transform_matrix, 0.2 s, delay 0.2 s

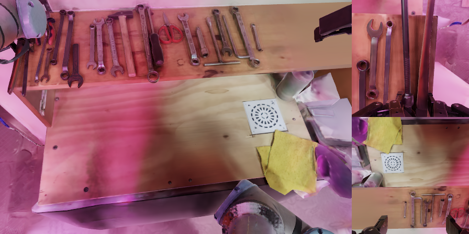R 375 -372 583, 48 1 -87, 2 100 3, 88. L 657 344 305, 17 0 -99, -1 100 0, 39. Camera 71 1 902, 45 -13 -88, -14 -99 7
right matrix: -0.875 0.021 0.484 0.375 0.032 0.999 0.014 -0.372 -0.484 0.028 -0.875 0.583; gripper: 0.088
left matrix: -0.986 -0.015 0.166 0.657 -0.014 1.000 0.003 0.344 -0.166 0.001 -0.986 0.305; gripper: 0.039

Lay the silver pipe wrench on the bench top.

left matrix: -0.985 -0.014 0.174 0.646 -0.014 1.000 0.002 0.343 -0.174 -0.001 -0.985 0.342; gripper: 0.000
